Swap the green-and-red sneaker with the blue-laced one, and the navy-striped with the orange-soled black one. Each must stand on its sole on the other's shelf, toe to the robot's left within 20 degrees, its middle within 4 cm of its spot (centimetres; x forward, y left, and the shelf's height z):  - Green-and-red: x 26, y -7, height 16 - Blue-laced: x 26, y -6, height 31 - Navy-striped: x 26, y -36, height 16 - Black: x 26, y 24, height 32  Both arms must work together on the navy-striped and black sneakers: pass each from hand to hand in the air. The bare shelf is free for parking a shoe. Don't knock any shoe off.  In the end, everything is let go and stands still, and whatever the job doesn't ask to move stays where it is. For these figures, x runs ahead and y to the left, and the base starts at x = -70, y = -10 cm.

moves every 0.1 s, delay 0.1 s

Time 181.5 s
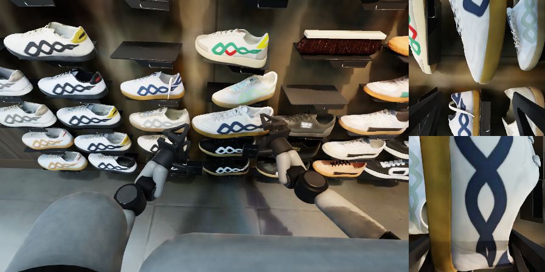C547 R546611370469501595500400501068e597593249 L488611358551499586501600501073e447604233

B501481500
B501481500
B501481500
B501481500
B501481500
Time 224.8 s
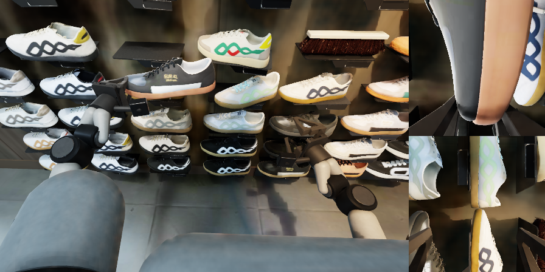C547 R568616363466500594500400500088e578612233 L445585381526500597502600499033e436602249

L466473510
L478476507
L483477507501502500490
L479479507
L471475508
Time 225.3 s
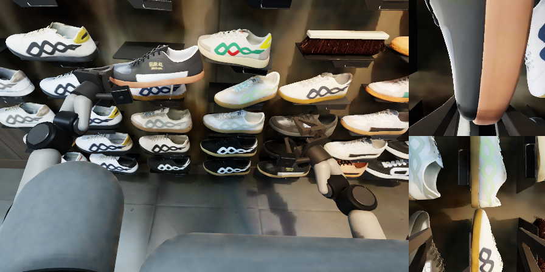C547 R568616363466501594500400500088e578612233 L434578385528501596503600498033e432598254

L477475507503500499490
L490483504
L490485503
L489486502
L489483503
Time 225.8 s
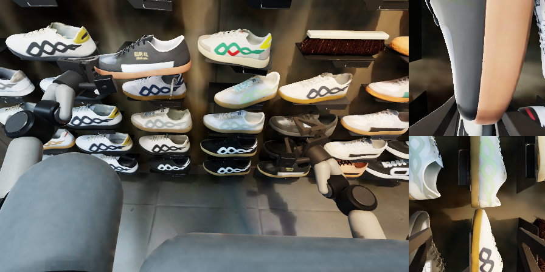C547 R568616363466501594500400500088e578612233 L426573387528500596504600499033e428593258

L490484502
L492486502
L492487502
L491487502
L492487501
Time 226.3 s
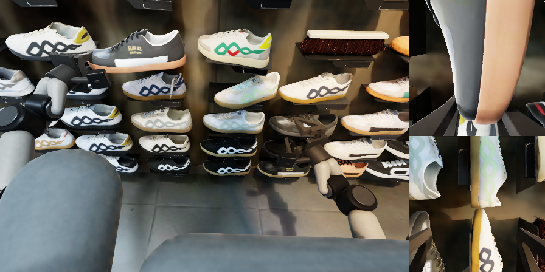C547 R568616363466501594500400500088e578612233 L422570389528500596504600499033e427591260

L494488501
L496489500
L497490500
L498491500
L498491499
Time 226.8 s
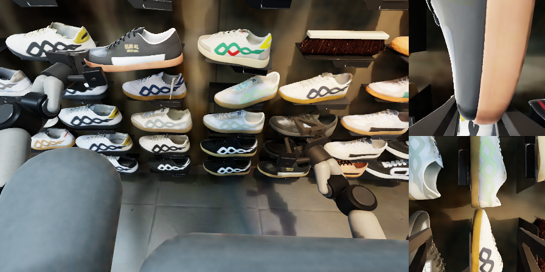C547 R568616363466501594500400500088e578612233 L421569389528500596504600499033e426590261

L498491499
L497492499
L498494500
L499496500
L500497500
hold
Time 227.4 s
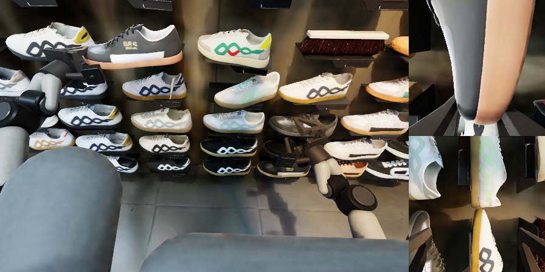C547 R568616363466501594500400500088e578612233 L420567389528499596504600500033e426589262

hold
L495502508501500497490
L491505516502499494490
L493504528501499495490
L501500535
L504493525
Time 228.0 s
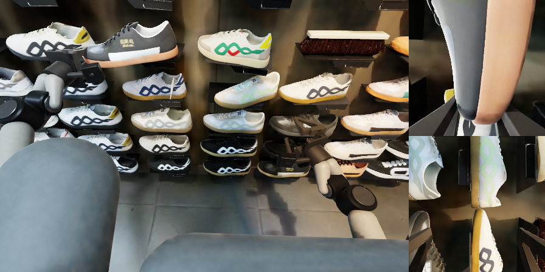C547 R568616363466501594500400500088e578612233 L417571397526498596510600500032e426586268

L503489524
L503494529
L503500525
L505495521
L504493521
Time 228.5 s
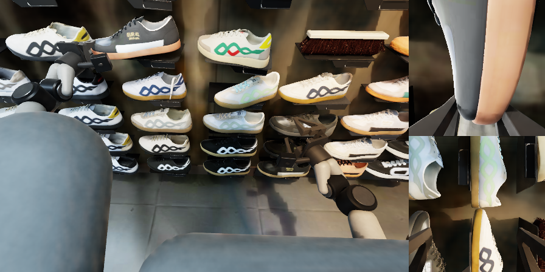C547 R568616363466501594500400500088e578612233 L417570409527497596510600500032e429577281

L504495521
L506495515
L505500510
L504505507501501502490
L504507505
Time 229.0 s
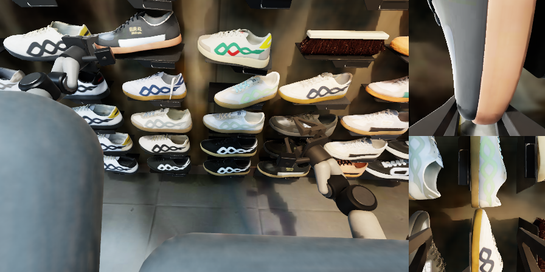C547 R568616363466501594500400500088e578612233 L418569416527496596509600502032e432569291

L504505504
L504506502
L504509501499500502490
L504512501
L503511501
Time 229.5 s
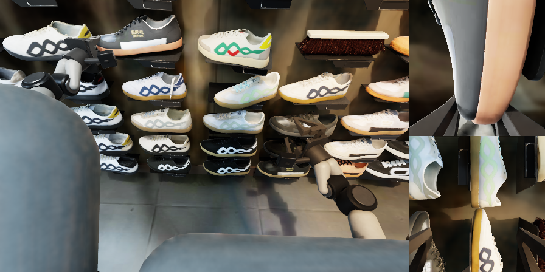C547 R568616363466501594500400501088e578612233 L418572417527496596507600502032e434566293

L503506501
L504502501
L503503501
L504503501
L504503501
L503503501
L504503500
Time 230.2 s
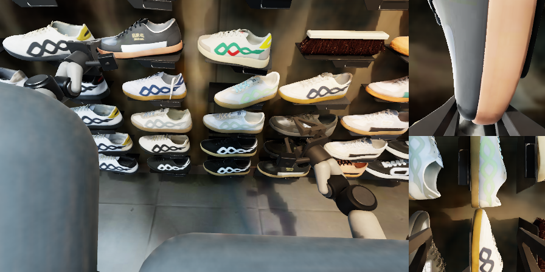C547 R568616363466501594500400501088e578612233 L418573417527496596507600502032e435566294

L503502500
L502503500
L501502500
hold
L500502500
